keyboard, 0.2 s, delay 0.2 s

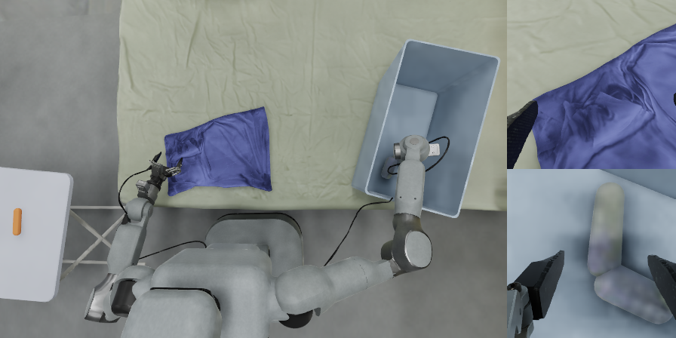R 526 1257 109, 29 96 -2, 7 -4 -100, 70. L -516 1212 123, 21 58 79, 97 -1 -26, 100. Camera 1820, -11 99 4, 99 11 0

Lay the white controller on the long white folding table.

R> d6 f12 k1 e1
